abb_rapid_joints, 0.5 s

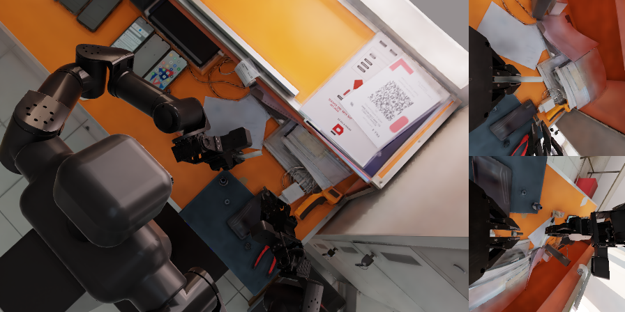R joints 35 -53 0 -119 1 -13 37, 316 -187 123, 40 77 -50, 87 -16 46, 14. L joints -39 33 -70 -121 104 41 69, 332 -43 115, 42 -35 -84, -54 -84 8, 13. Camera 173 -193 1317, 13 13 -98, 72 -69 0
T_ROB_R: MoveAbsJ [35.5,-52.9,-0.5,-118.9,0.6,-13.0,37.4], vmax, fine, tool0;
T_ROB_R: g_MoveTo 13.6;
T_ROB_L: MoveAbsJ [-38.8,33.0,-70.5,-121.4,103.8,41.5,69.2], vmax, fine, tool0;
T_ROB_L: g_MoveTo 13.1;

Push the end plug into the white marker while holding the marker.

T_ROB_R: MoveAbsJ [20.2,-55.5,8.4,-115.2,5.8,-25.2,44.3], vmax, fine, tool0;
T_ROB_R: g_MoveTo 0.0;
T_ROB_L: MoveAbsJ [-46.6,37.3,-69.4,-125.5,104.6,59.1,54.6], vmax, fine, tool0;
T_ROB_L: g_MoveTo 0.0;
